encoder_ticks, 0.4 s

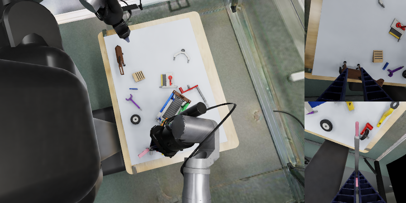R joints -65 -35 67 -96 -87 99 -41, 201 -98 210, -42 -7 -90, 40 -91 -11, 6. L joints -53 103 -108 -116 60 10 26, 202 409 155, 24 -14 -96, 28 -94 20, 30. Camera 211 -50 995, 4 16 -99, 97 -24 0
1306,1653,2808,961,1054,3176,1580,6,1440,3223,816,727,2735,2166,2345,30

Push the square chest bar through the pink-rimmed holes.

1327,1562,2778,1081,929,3064,1711,0,1440,3223,816,727,2735,2166,2345,29
